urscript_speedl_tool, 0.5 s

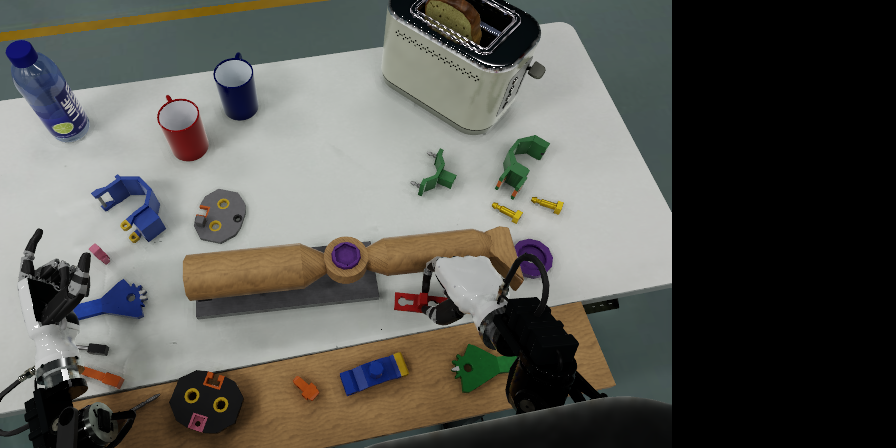R 129 791 289, -72 69 5, 2 -5 100, 16, tips -58 127 175, -66 169 193, -64 126 142, -82 132 131, -102 138 120. L -375 710 337, 33 -58 75, -80 25 55, 92, tips 17 99 181, 14 222 182, 28 136 142, 50 141 136, 71 145 129. Camera 867, 0 89 46, 100 0 0

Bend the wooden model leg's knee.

speedl(in_tool([-0.037, -0.010, 0.032, 0.01, -0.01, 0.02]), a=5) # right
rq_move(255) # right
set_thumb([0.000, 0.000, 0.000]) # right
set_index([0.000, 0.000, 0.000]) # right
set_middle([0.000, 0.000, 0.000]) # right
set_ring([0.000, 0.000, 0.000]) # right
set_little([0.000, 0.000, 0.000]) # right
speedl(in_tool([0.000, 0.000, 0.000, 0.00, 0.00, 0.00]), a=5) # left
rq_move(0) # left
set_thumb([0.000, 0.000, 0.000]) # left
set_index([0.000, 0.000, 0.000]) # left
set_middle([0.000, 0.000, 0.000]) # left
set_ring([0.000, 0.000, 0.000]) # left
set_little([0.000, 0.000, 0.000]) # left
